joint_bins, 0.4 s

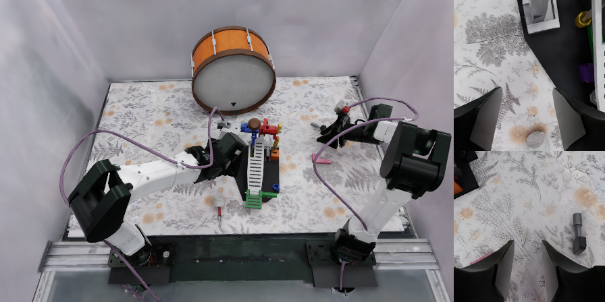R joints -21 111 64 -19 -64 -60, 406 -314 63, 48 78 -41, 83 -55 -6, 32. L joints -52 92 58 -22 -24 -27, 278 49 88, 64 -14 -76, -28 -96 -6, 62. Camera -126 23 853, 51 2 -86, 0 -100 -2

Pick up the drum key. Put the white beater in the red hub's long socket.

122 149 146 142 138 138 92 136 136 147 80 157 117 179
